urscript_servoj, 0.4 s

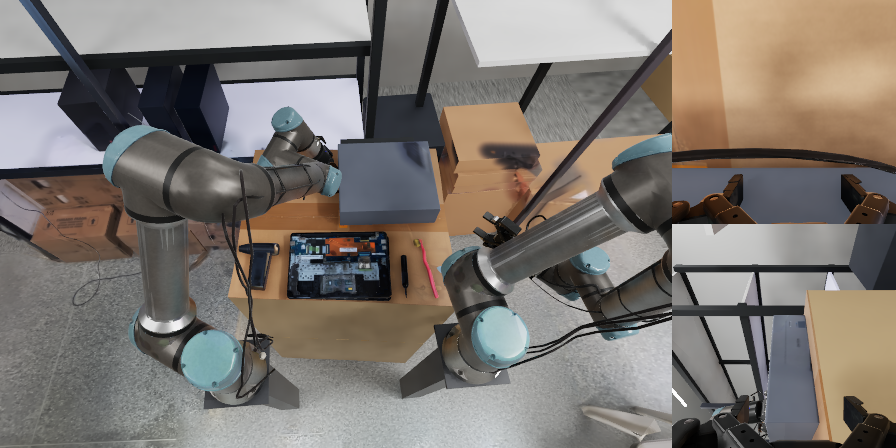R joints 7 -57 136 -80 -35 -270, 367 -412 45, 74 67 0, 0 0 -100, 87. L joints 59 -60 106 -148 -112 60, 562 8 35, -2 -42 -91, 100 -5 0, 88. Camera -143 40 1021, 48 -2 -88, -7 -100 -2
servoj([0.1155, -0.9937, 2.3795, -1.3885, -0.6170, -4.7059]) # right
rq_move(2) # right
servoj([1.0297, -1.0463, 1.8514, -2.5859, -1.9491, 1.0425]) # left
rq_move(0) # left

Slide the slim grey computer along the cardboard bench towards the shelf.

rq_move(0) # right
servoj([0.9864, -1.0352, 1.8387, -2.6020, -1.9433, 0.9988]) # left
